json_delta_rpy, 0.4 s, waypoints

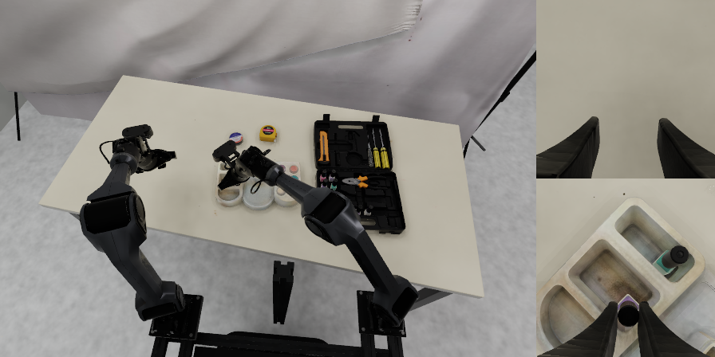R 408 134 73, 33 28 -90, 66 -75 1, 14. L 415 386 136, 36 9 -93, 24 -97 0, 39. Camera -132 15 962, 51 1 -86, 0 -100 -2

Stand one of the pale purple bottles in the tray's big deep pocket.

{"right": {"position": {"x": 0.3, "y": 0.9, "z": -6.5}, "rotation": {"roll": -0.4, "pitch": 0.4, "yaw": 0.0}, "grip": 0.00}, "left": {"position": {"x": 0.0, "y": -0.2, "z": 0.1}, "rotation": {"roll": 0.4, "pitch": 0.4, "yaw": -0.3}, "grip": 0.40}}
